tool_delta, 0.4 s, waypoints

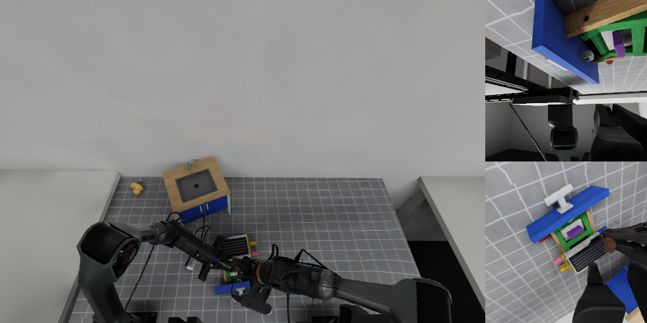R 16 774 218, -32 90 29, -88 -40 26, 34. L -40 848 249, 79 55 -28, 38 -7 92, 8. Camera 965, 0 78 63, 100 0 0

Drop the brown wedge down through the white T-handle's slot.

R496514494493500505499 L500500500500500500492
